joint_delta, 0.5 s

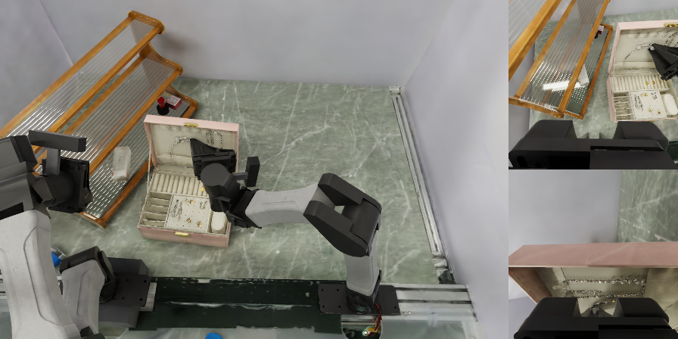R joints 63 111 61 41 49 103, 335 124 183, 97 22 -10, -12 8 -99, 12. L joints 28 38 49 -68 21 28, 147 326 239, 62 -11 -77, -16 -99 1, 16. Camera -183 -2 922, 52 -3 -85, 1 -100 4

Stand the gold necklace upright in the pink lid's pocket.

R501497495499505498513 L500500500500500500501
